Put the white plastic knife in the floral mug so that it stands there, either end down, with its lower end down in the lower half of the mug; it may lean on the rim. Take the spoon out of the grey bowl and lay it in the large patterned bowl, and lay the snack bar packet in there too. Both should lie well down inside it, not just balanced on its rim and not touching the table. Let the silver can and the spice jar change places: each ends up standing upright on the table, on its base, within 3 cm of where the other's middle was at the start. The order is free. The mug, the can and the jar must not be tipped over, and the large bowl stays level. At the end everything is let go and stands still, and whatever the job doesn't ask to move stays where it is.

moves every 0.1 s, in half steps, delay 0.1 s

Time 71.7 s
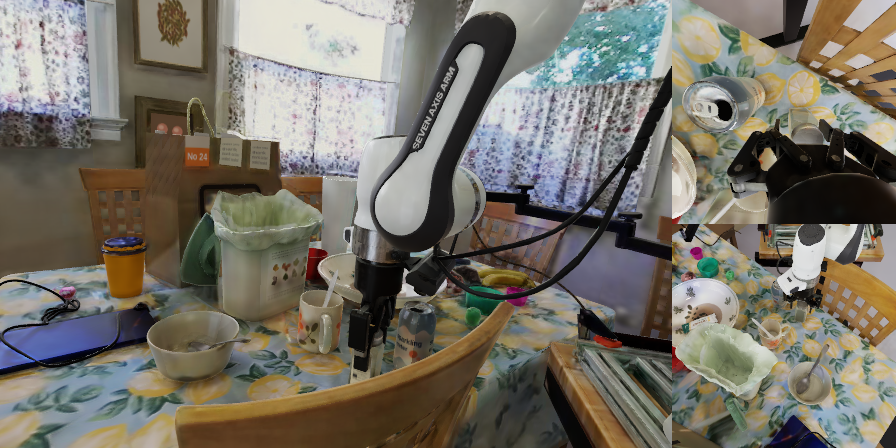C513 R521588395502600500456501410072e575431358

R500500503500496503460
R503500502500498503460
R504500501502498501460
R503500500502500501460
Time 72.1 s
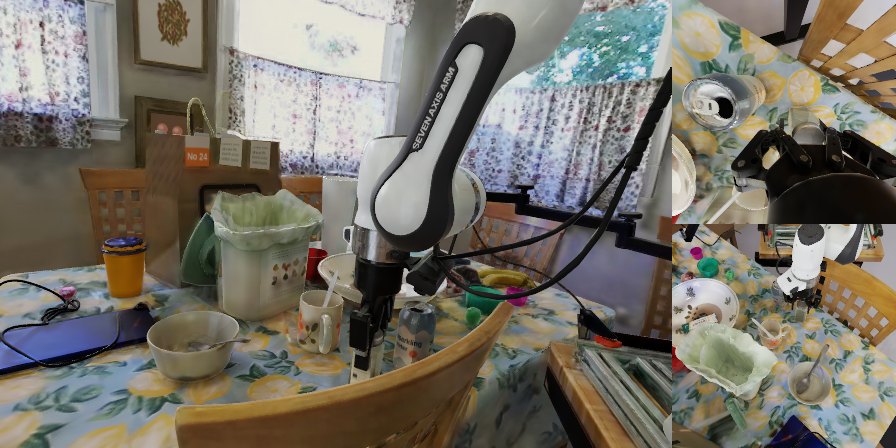C513 R520588395501600500457501410048e575431358

R504500498500498500460
R504500498500500500460
R504478498500500500460
R504456498500500500460
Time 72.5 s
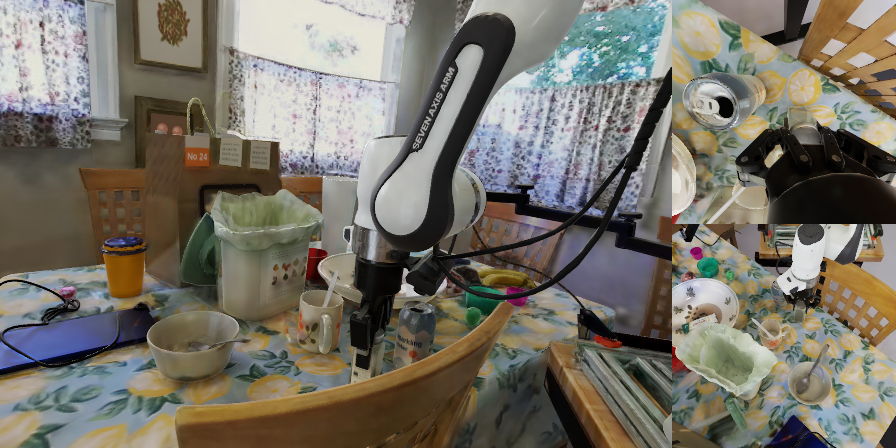C513 R520588395501600500457501410044e576431358

R504434498
R505414497
R509426492
R513444487
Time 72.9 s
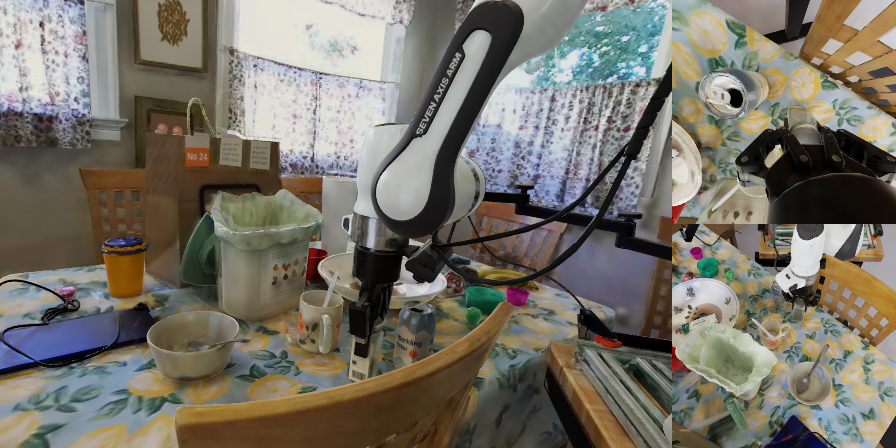C513 R519581397500600501458500409044e579428357

R517466485
R518480486
R517486488
R516486490
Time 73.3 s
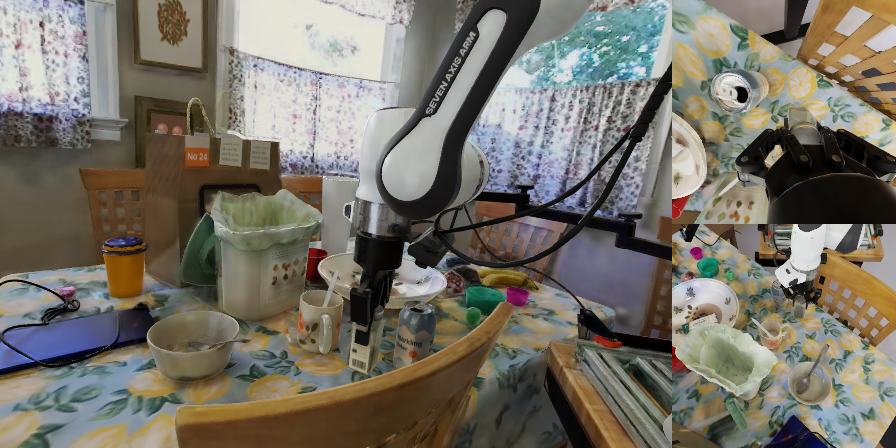C513 R520579396500600500458500409044e583426356

R512486491
R508488493
R502492497
R501496498
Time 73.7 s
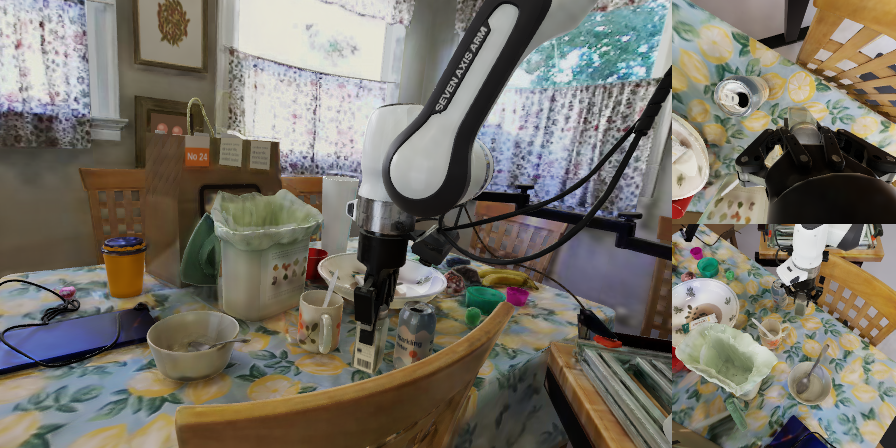C513 R521578395501600500457500410044e585425356

hold
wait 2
R485498493
R471500482500504500490
R431502458500510500490
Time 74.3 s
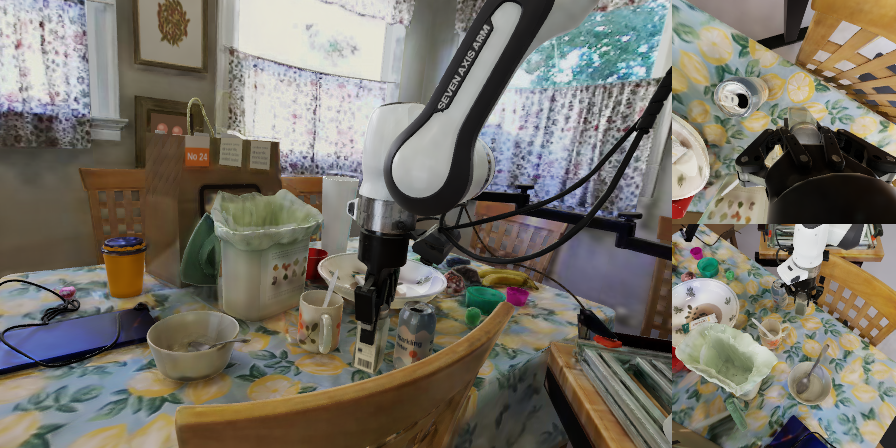C513 R521577394501600500456500410044e584425355

R396504438500514500490
R363510422500518500490
R344520413501520498490
R337530412501522498490
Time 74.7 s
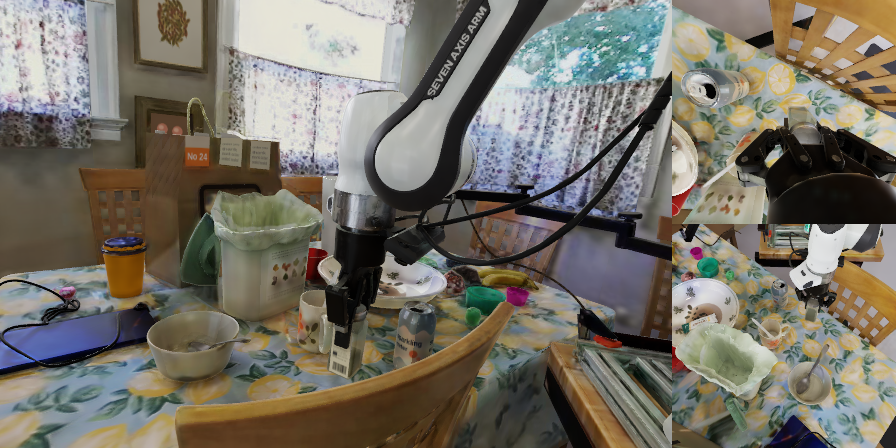C513 R506575383500600500450500414044e581427351

R334538413500524497490
R345538421500522497490
R355538426500522497490
R381538442498518499490
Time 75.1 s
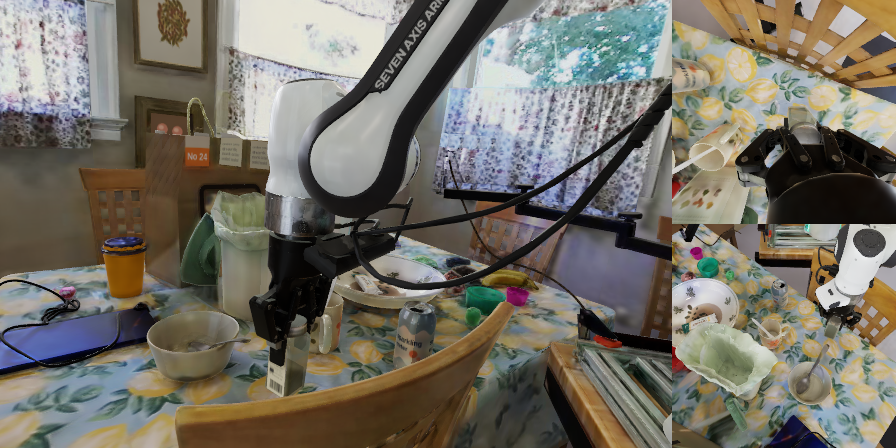C513 R486576370500600502441501419044e572433346

R400538452497516498490
R432556470496512499490
R454570481496508499490
R470572489496504499490
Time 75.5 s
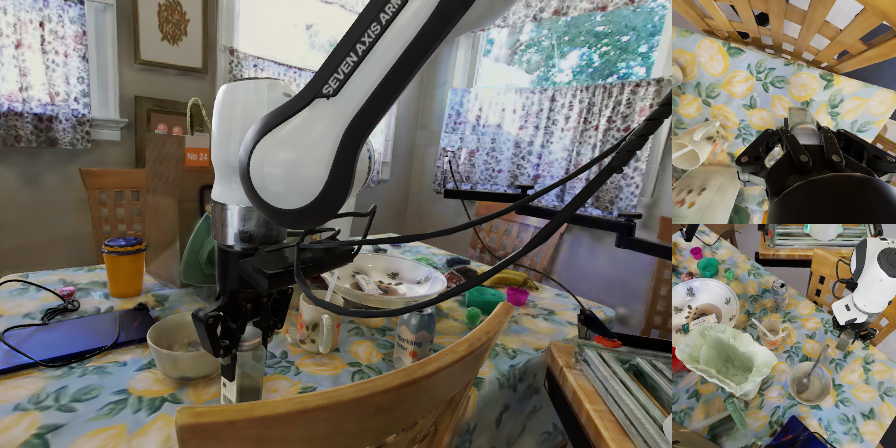C513 R476579365500600502437502422044e565439342

R479566491496504499490
R478556493494504501490
R478546493495504503490
R476536491495502503490
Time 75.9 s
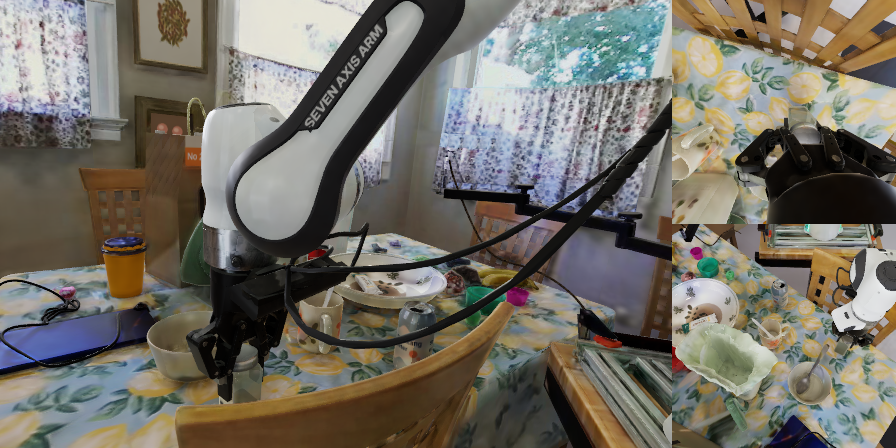C513 R476584365503600503437504423044e561443342

R478530493495502503490
R478526493493502505490
R481526492493502505490
R482526494495502503490
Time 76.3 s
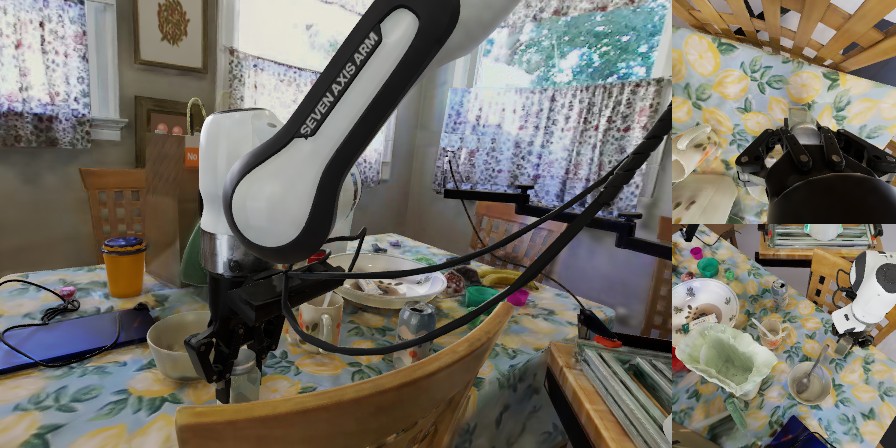C513 R475585365502600503437504423044e560444342

R482526494495502503490
R482526494495502503490
R482526494495502503490
R482526494495502503490
R482526494495502503490
R484524495495502503490
R488518499
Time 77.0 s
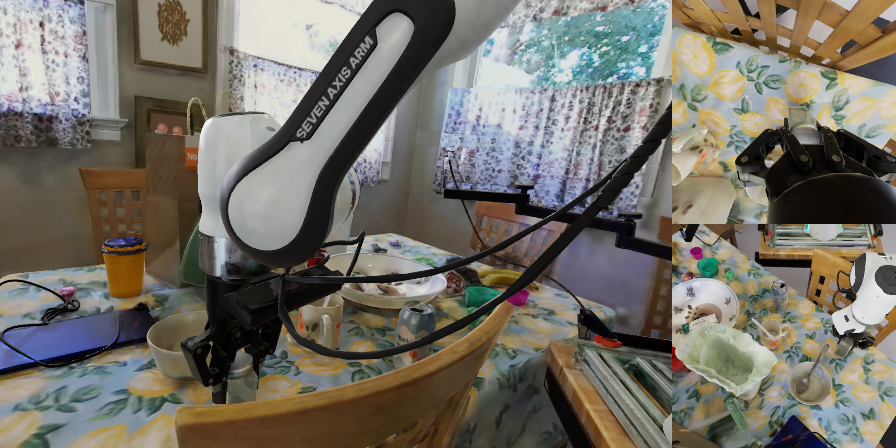C513 R474587364501600501435502424044e560445342

R493508499
R496500499
hold
hold
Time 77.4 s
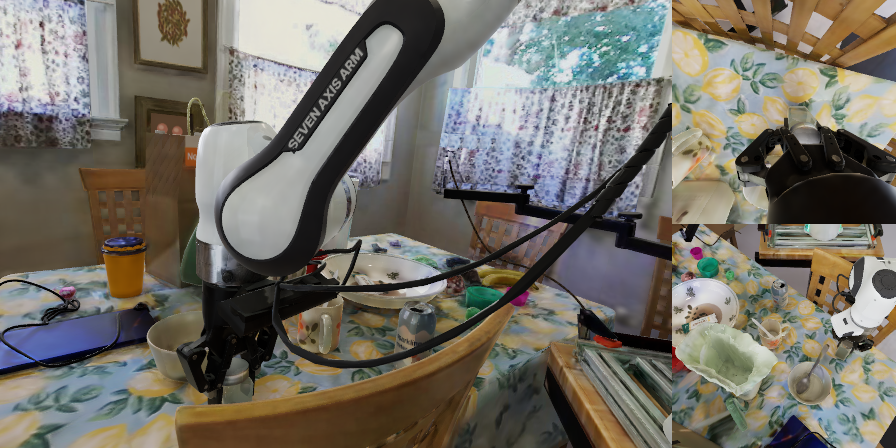C513 R473588364501600501435501424044e558446342

hold
hold
hold
hold
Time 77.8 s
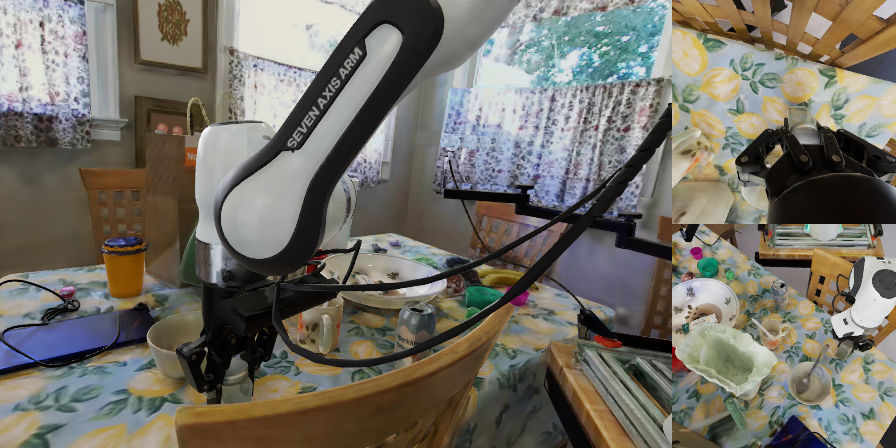C513 R473588364501600500435501424044e558446342

hold
hold
hold
hold
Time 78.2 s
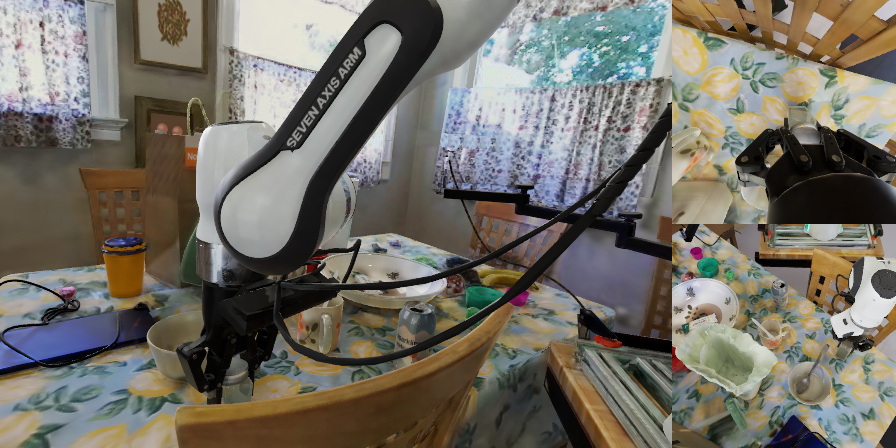C513 R473588364501600500436501423044e558446342

R500498500500500500524
R502496501500500500524
R502496501500500500524
R503498500500500500517
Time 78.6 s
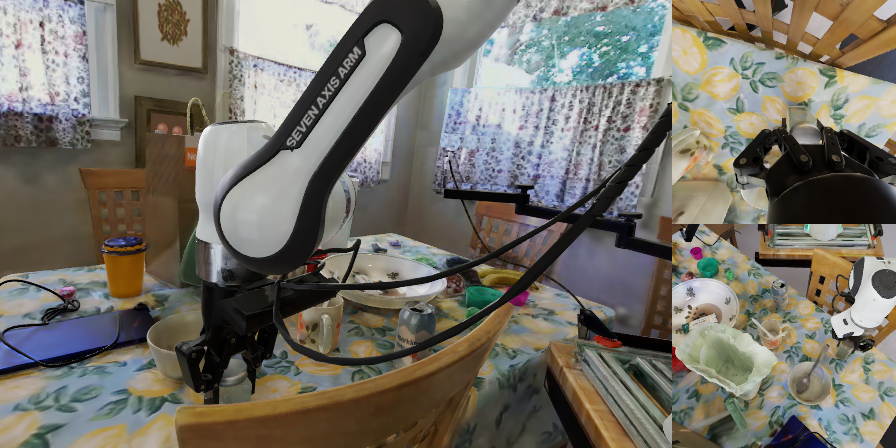C513 R473588364500600500436501423061e558446342

R504498501500500500507
R506500499
R506480499
R506462499
R507424501
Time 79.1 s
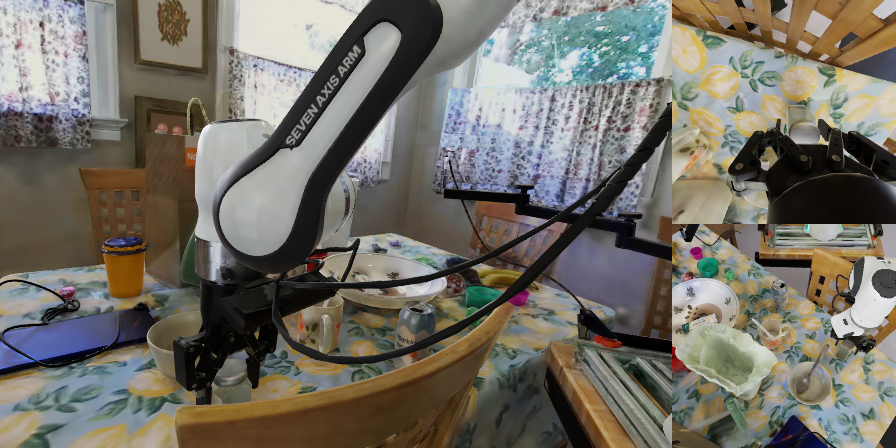C513 R472587364499600500436500423069e560445343

R512394501
R516394512499502494500
R520408523502504494500
R514440570503508492500
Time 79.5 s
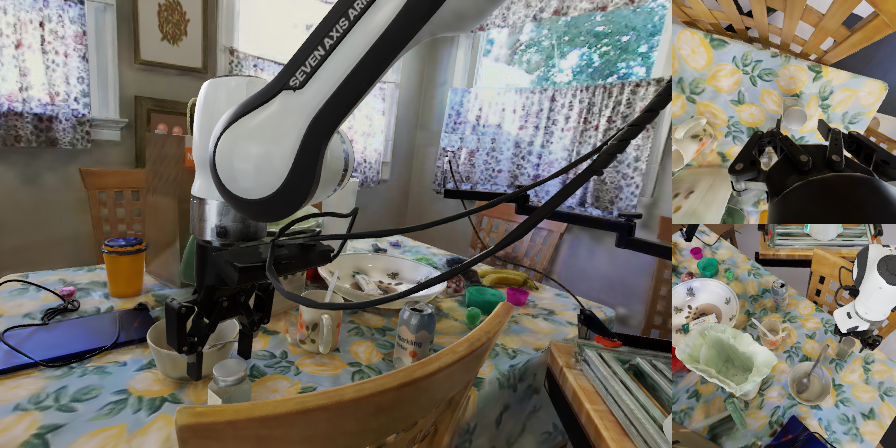C513 R469573364497600498435496424069e564440344

R506468612506512492500
R500488635506514492500
R493498642505512491500
R490504612505508491500
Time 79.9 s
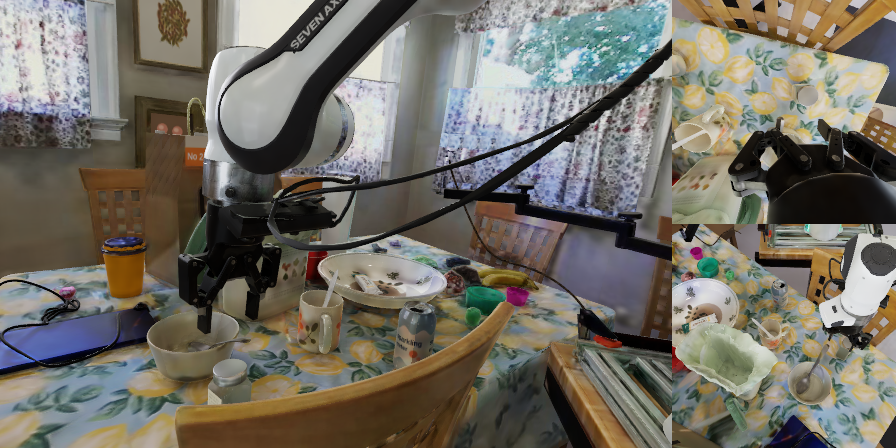C513 R469567380497600498430497429069e565438348

R490510581505506491500
R492512542503502492500
R496514518503500492500
R501512506503500492500
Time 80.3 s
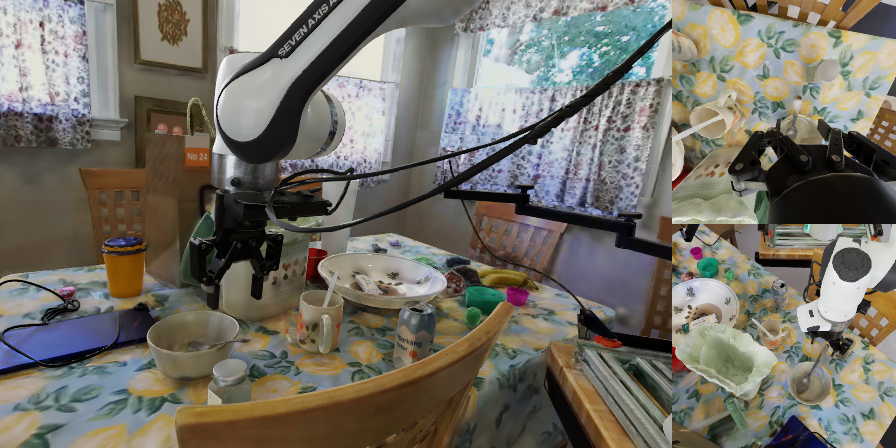C513 R467567390498600499428497431069e563441352

R505510504503500492500
R506510502503500492500
R506508502503500492500
R508508503503500492500
R508508503503500492500
R509508502503500492500
R509508502503500492500
R509508502503500492500
R508508503503500492500
R508508503503500492500
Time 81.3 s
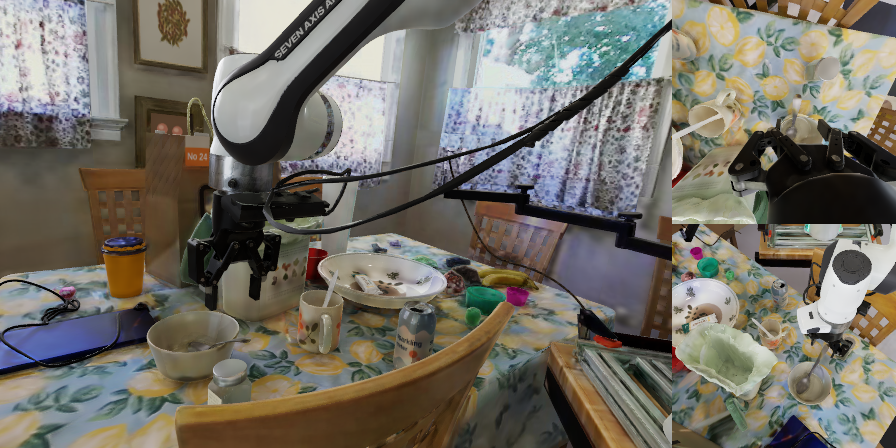C513 R467567390498600499428498430069e563441352

R505508504502500494500
R505506504504500495500
R506506505504500495500
R506506505504500495500
R506506505504500495500
R508524503504500495474
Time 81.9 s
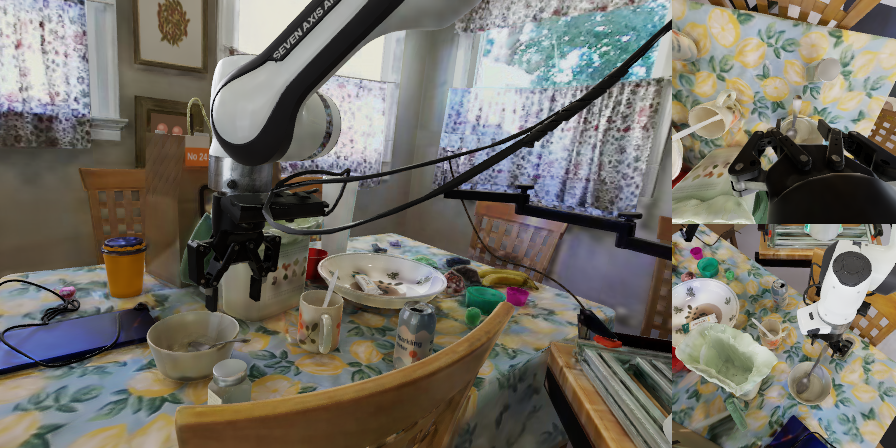C513 R467568390499600499428498430069e562442352

R510544500504502495474
R510570497504502495477
R505590497504502498488
R500584497
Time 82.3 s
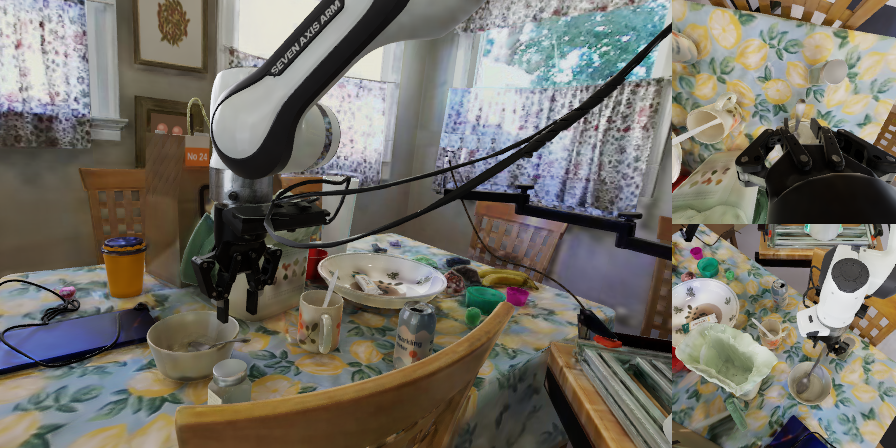C513 R469574390502600499428501430042e560444352

R495570496
R494548498
R491530498
R490516500
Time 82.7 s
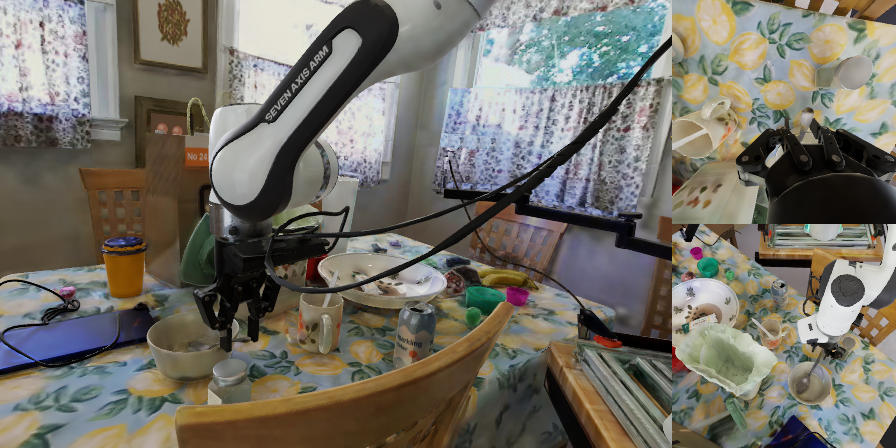C513 R469584390502600501429502430042e557448352

R490508500
R491506498
R491504498
R494506498
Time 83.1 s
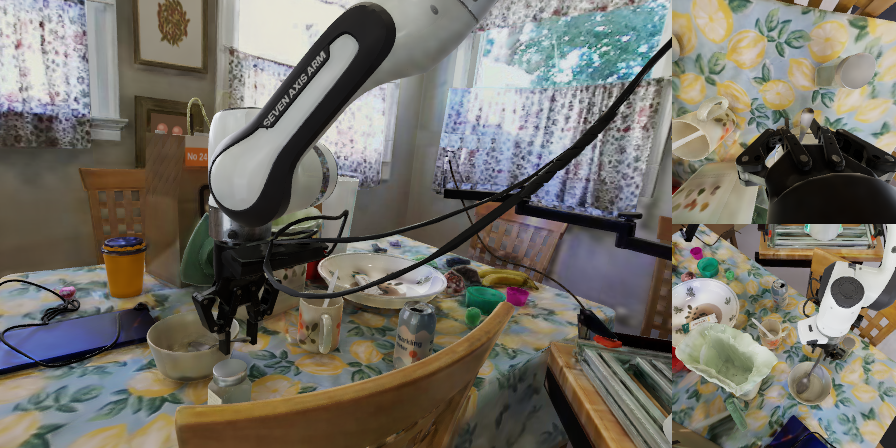C513 R469584390502600501428502430042e556449352

R496504499
R496504499
R496504499
R496504499
R496504499
R497504500
R499504502
hold
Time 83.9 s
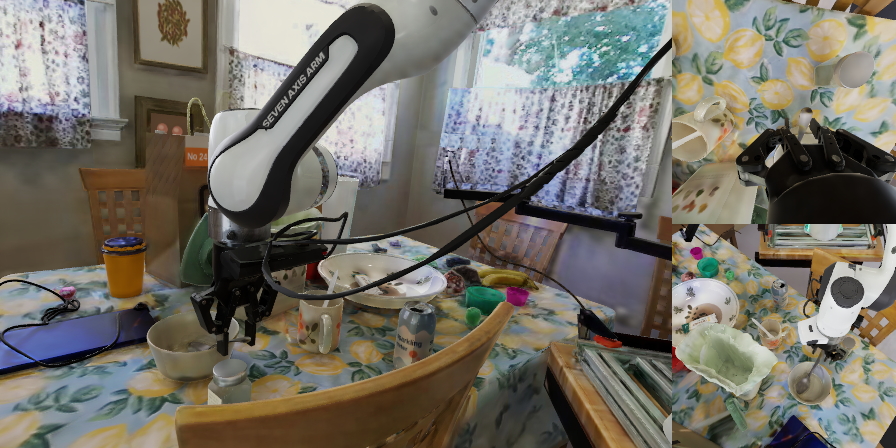C513 R468584389501600500428501431042e556449352

hold
hold
hold
hold
R498498499500500500460
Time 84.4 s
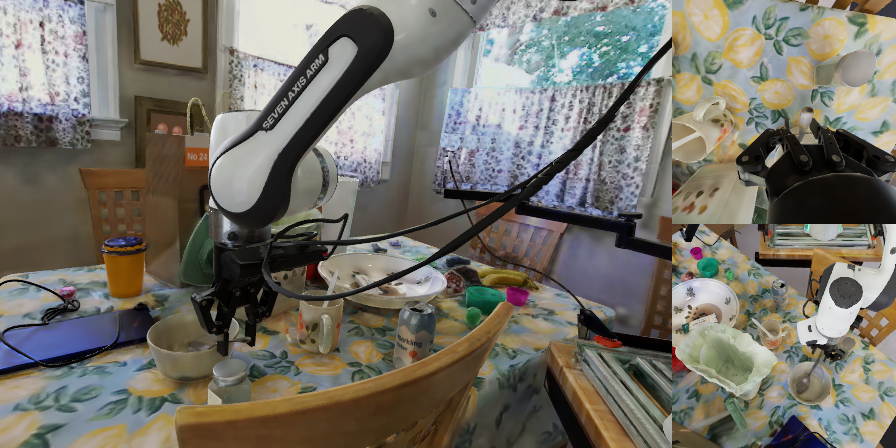C513 R468585390501600500428501431042e556450352

R500498500500500500460
R500498500500500500461
R501498498500500500471
R501498498500500500482
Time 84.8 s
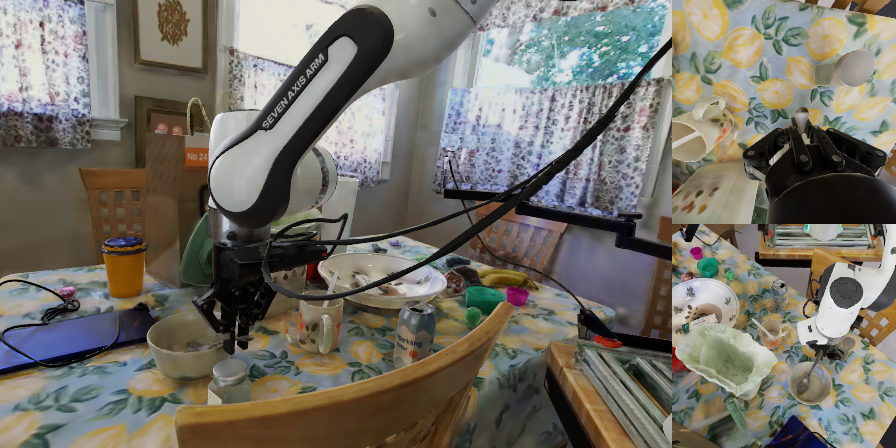C513 R468584390500600500428500431017e556450352

R501498498500500500483
R501486498500500500483
R501472498500500500483
R503442500
R506412499
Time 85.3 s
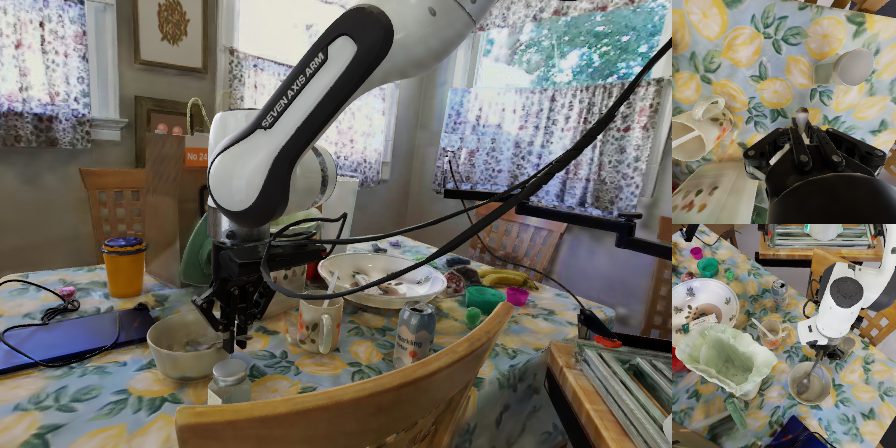C513 R467583390499600500428500431017e557448352

R511388499
R517374498
R521390499502500494490
R526412500503500492490
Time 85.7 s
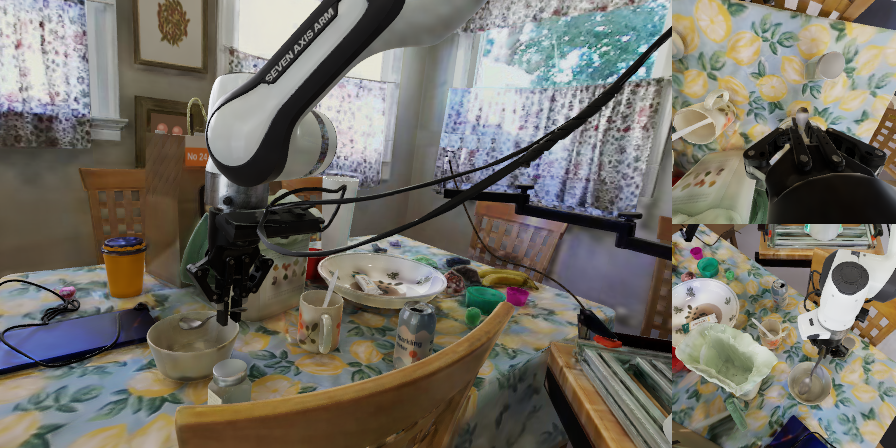C513 R465569390497600498428497431017e561443352

R528446499505500491490
R528472499505500491490
R527488501505500491490
R526492503506502492490
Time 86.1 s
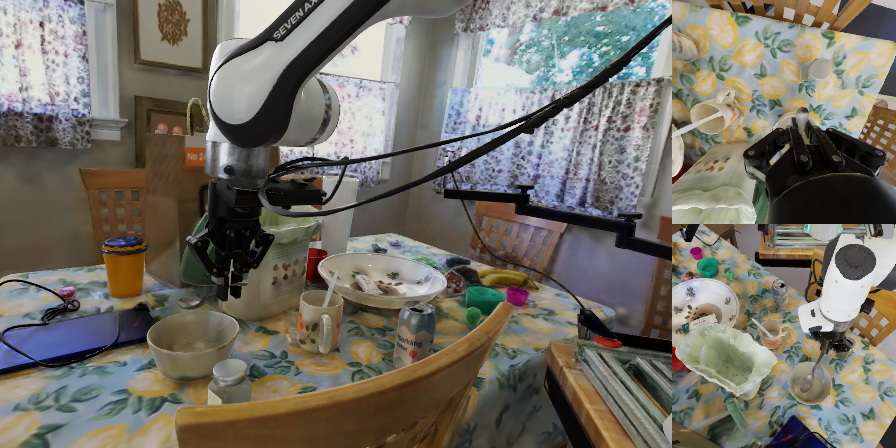C513 R465563389498600498428497431017e564440352

R526492503506502492490
R526492503506500492490
R526492503506500492490
R526492503506500492490
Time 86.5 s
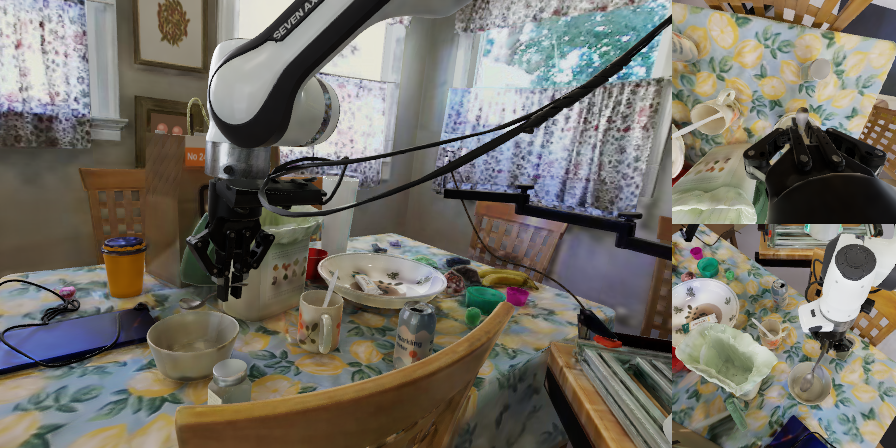C513 R465563389498600498428497431017e564440352

R526492503506500492490
R526492503506500492490
R526492503506500492490
R522492502504500495490
R516492500
R511492499
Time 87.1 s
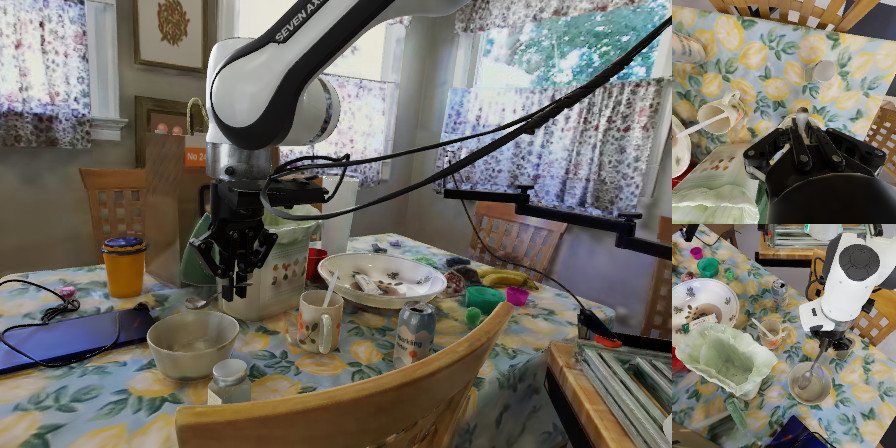C513 R467563390500600500428500431017e564440351

R508492499
R506494499
R506494499
R506496499
R506496499
R506496499
R506496499
R506494499
R504494498
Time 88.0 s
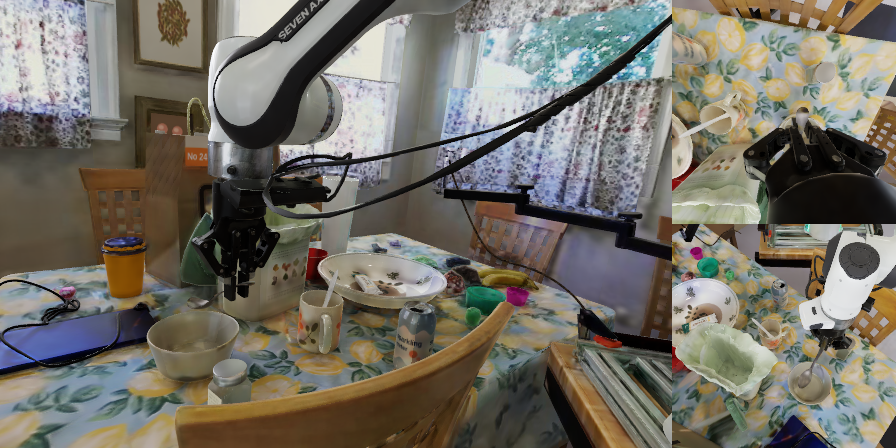C513 R468563390501600500428500431017e565439351

R503496500
hold
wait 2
R518488504503502500490
R535478507506506499490
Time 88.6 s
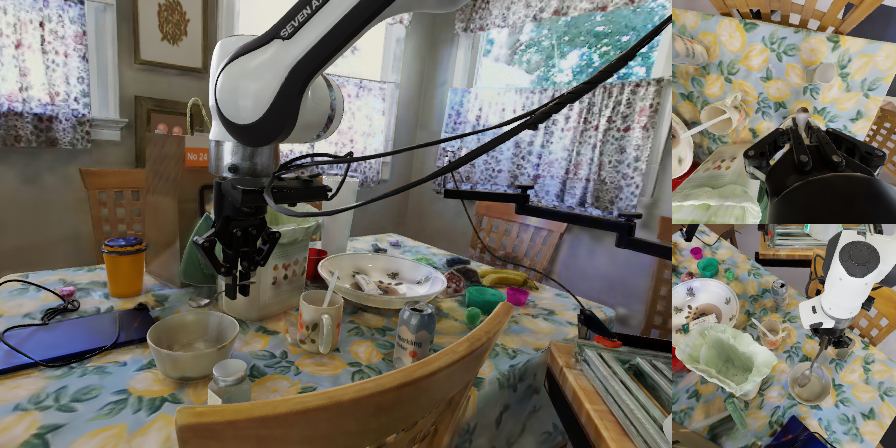C513 R468562390501600500428501431017e566438351

R574454515510510500490
R608434521514514501490
R638418532518520504490
R656412539521522506490
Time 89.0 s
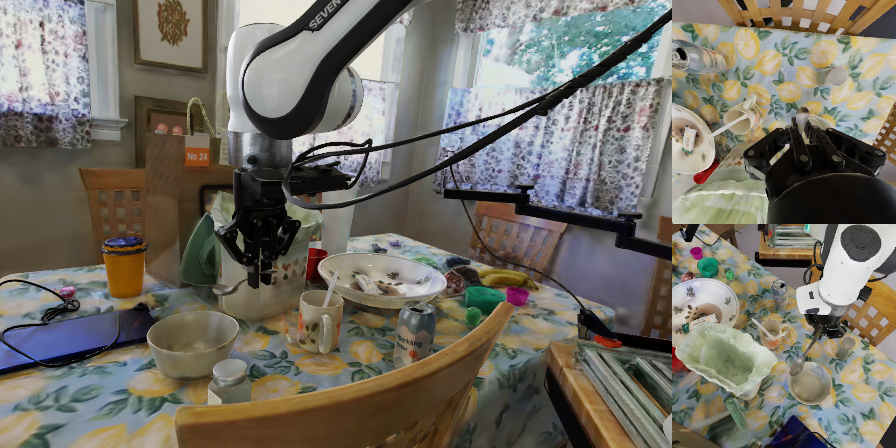C513 R480555395504600508423508436017e575431350

R662422549518522506490
R663432558515520510490
R649458579513518510490
R635476596514516511490
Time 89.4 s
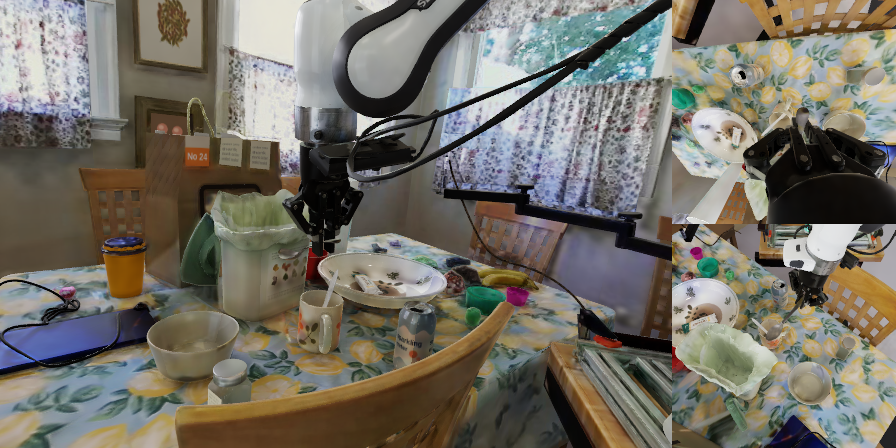C513 R505545407506598519417516447017e593421353

R616502614515516510490
R602522629517518508490
R586542639517518508490
R576556646519520508490
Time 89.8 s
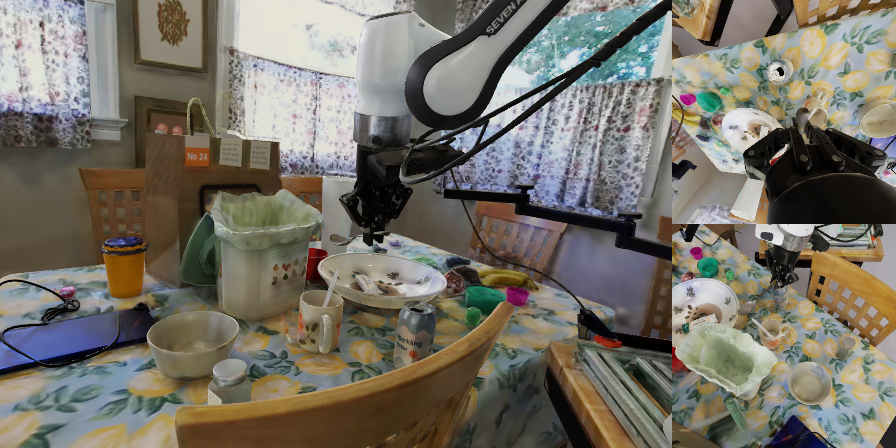C513 R524547424506596526412518456017e603418358

R565570653522518505490
R559584658523518503490
R549594664524518501490
R544600670526518500490
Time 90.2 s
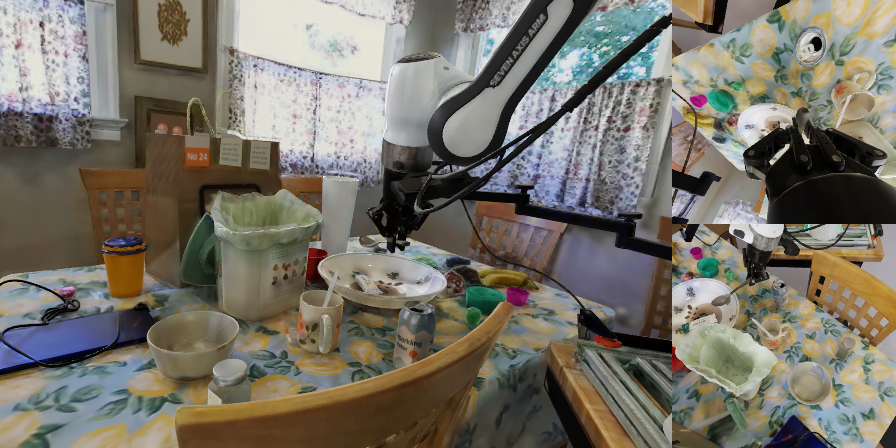C513 R536556444507594533407518467017e596422362

R538602678527518498490
R532602686527518498490
R524600687527518498490
R517602682524518499490
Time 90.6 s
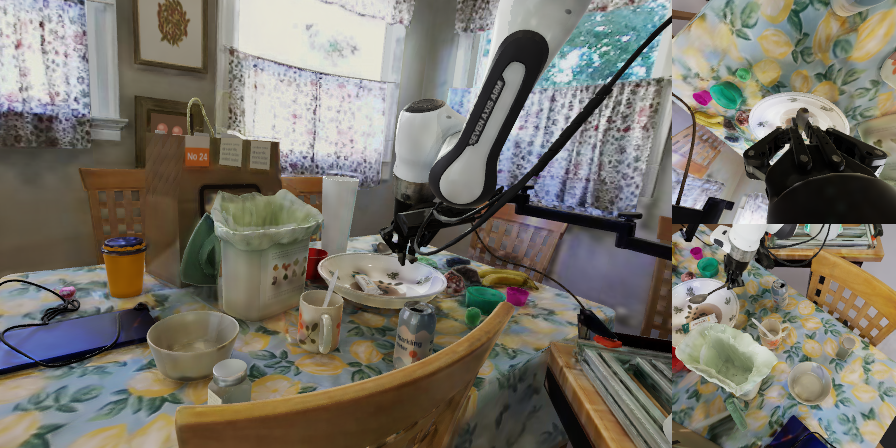C513 R546568466511590542405522479017e579432369

R504604656521516499490
R497606633517512501490
R487606594512506501490
R482606565509502502490
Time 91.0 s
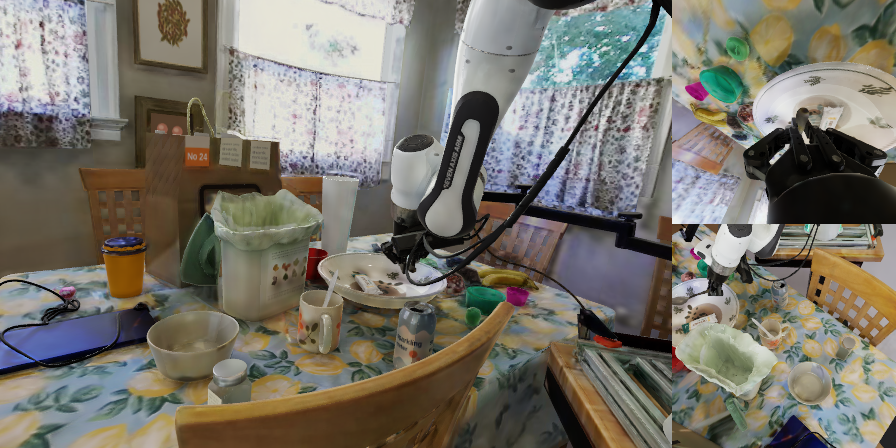C513 R550581483516586548404524488017e567446377

R479590542506500502490
R478572531
R480554525
R481542524
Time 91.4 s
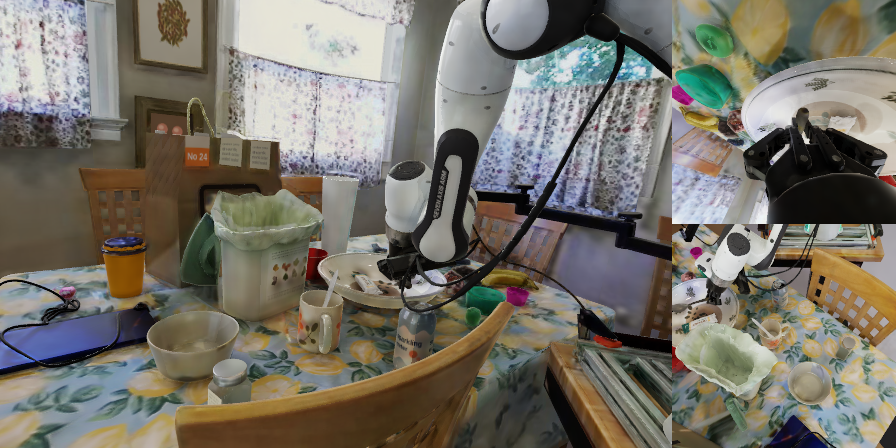C513 R549590486517585549404526489017e561455380

R484530523502500507490
R485524522501500506490
R485520519501500506490
R486518517
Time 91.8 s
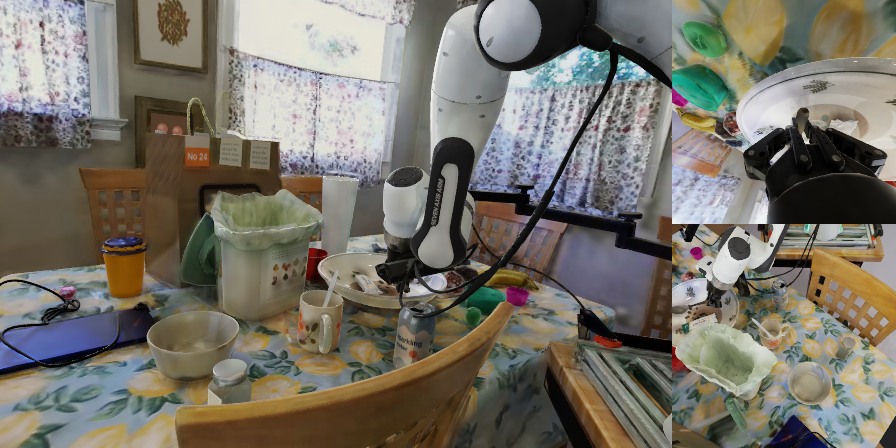C513 R549592486517585550404526489017e560458381

R486518517
R488520516
R488520516
R488520516
R488520516
R488520516
R490518515
R493512512
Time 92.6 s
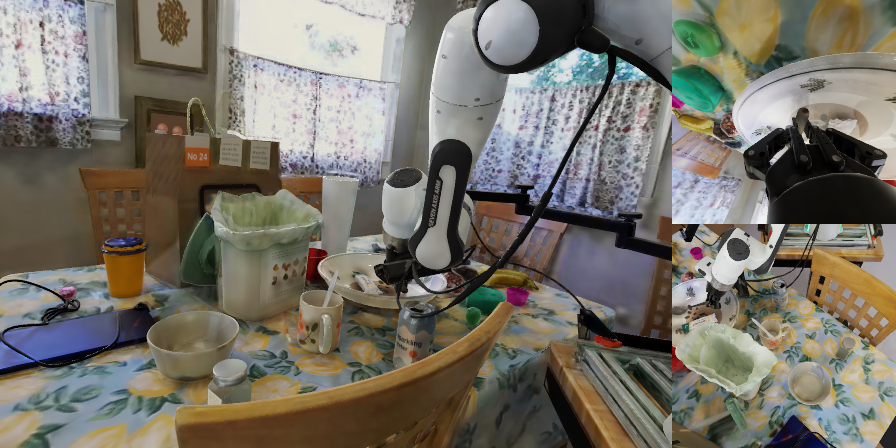C513 R548593487516585550403524490017e560459382

R497506508
R498500503
R497496500
R498494499
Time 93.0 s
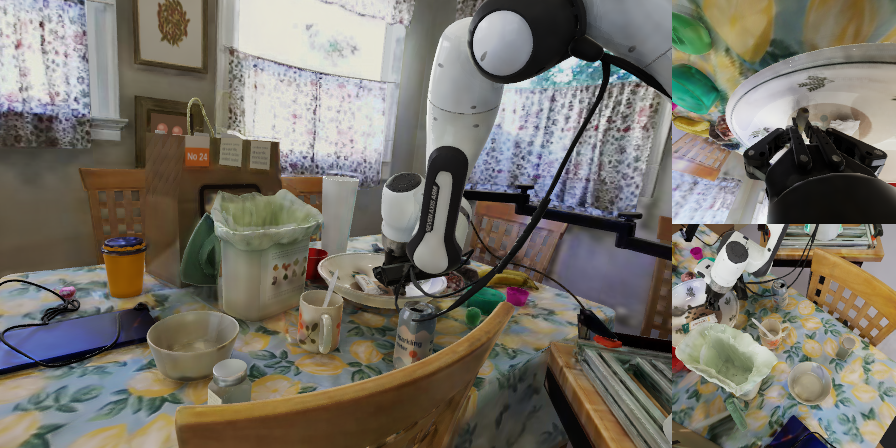C513 R548595489515585550403523490017e559461383

R500494497
R501496498
R501496498
R501496498
R500494497
R500494497
R501494496
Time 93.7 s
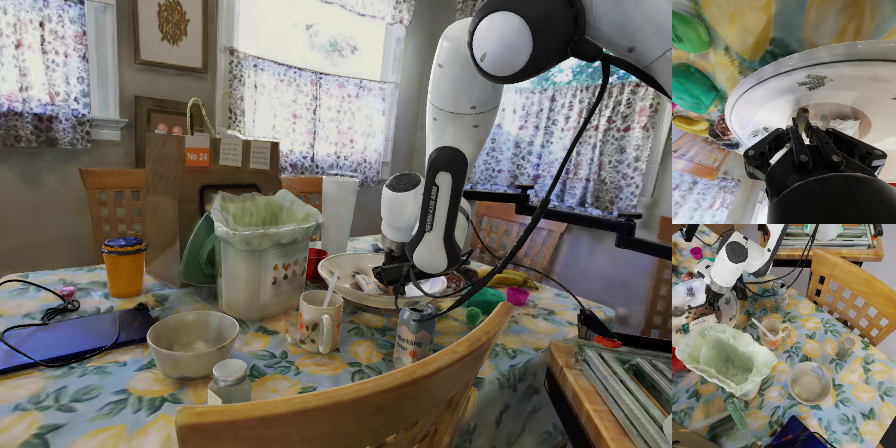C513 R547595489515585550403523490017e559461383

R501494496498498499540
R501494496498498499540
R501494496498498499540
R501494496498498499540
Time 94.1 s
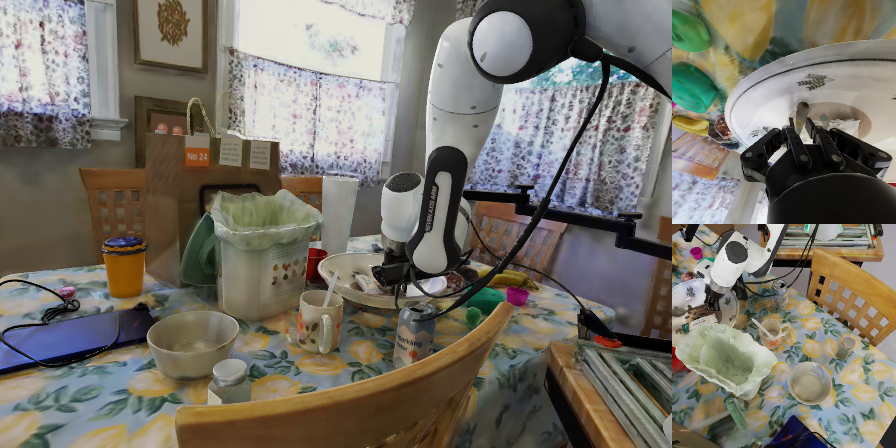C513 R547595489515585550403523490037e559461383

R501478496498498499540
R501462496500498500540
R501422496500500500532
R505386494498500499522
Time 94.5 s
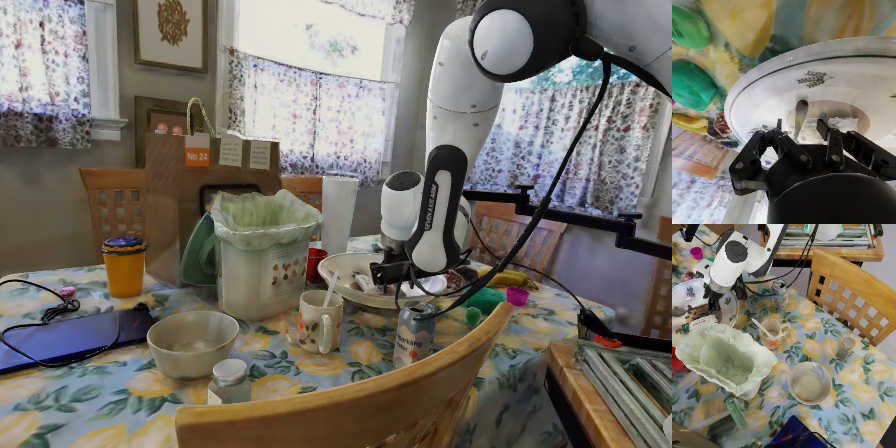C513 R546592490514585551403523488076e561458383

R510362487497502498512
R514350476
R514376466494502498500
R517408460494500498500
